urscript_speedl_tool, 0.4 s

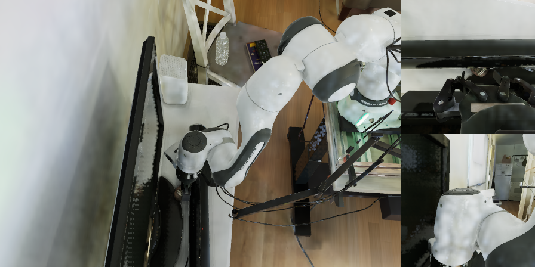R -54 1238 425, -13 99 -4, 2 -4 -100, 82. Camera 1296, 0 89 46, 100 -1 0

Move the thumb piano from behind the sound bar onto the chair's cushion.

speedl(in_tool([0.003, 0.000, 0.054, -0.01, 0.00, 0.00]), a=5)
rq_move(17)
